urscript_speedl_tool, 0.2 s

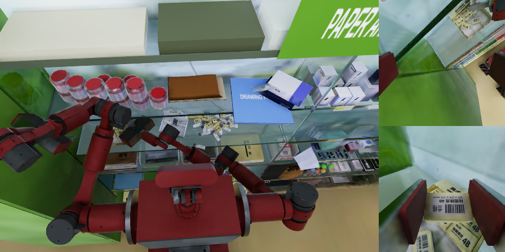R -330 962 622, -73 31 60, 63 0 77, 38. L -479 721 428, -5 83 56, 80 37 -47, 92. Camera 1051, 0 85 53, 100 0 0

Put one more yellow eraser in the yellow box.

speedl(in_tool([-0.028, -0.041, 0.040, 0.04, -0.06, 0.03]), a=5) # right
rq_move(179) # right
speedl(in_tool([0.000, 0.000, 0.000, 0.00, 0.00, 0.00]), a=5) # left
rq_move(1) # left
